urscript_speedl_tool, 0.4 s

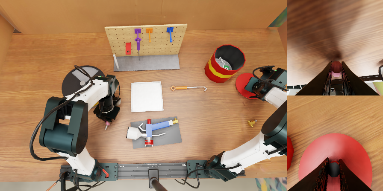R 541 772 335, 25 79 56, 90 2 -44, 21. L -178 780 148, -8 92 -39, 95 -4 -30, 18. Camera 801, -1 94 34, 100 1 0

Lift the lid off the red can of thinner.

speedl(in_tool([0.023, 0.002, 0.004, -0.01, 0.05, 0.00]), a=5) # right
rq_move(255) # right
speedl(in_tool([0.005, 0.002, -0.008, 0.00, 0.06, -0.01]), a=5) # left
rq_move(255) # left
